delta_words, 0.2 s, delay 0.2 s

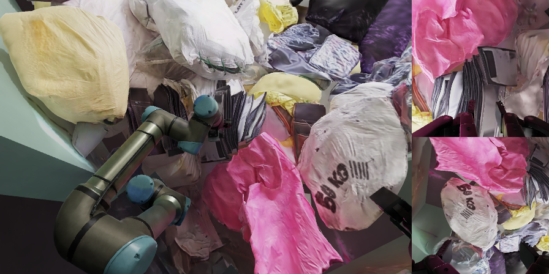R 336 411 -2, 36 88 32, -66 -1 75, 88. L 57 943 381, 19 97 15, -98 19 -1, 30. Camera 1247, 0 94 34, 100 0 0

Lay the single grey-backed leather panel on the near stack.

L right 26 down 107 near 8 tipnear 8 ccw 15 close 1
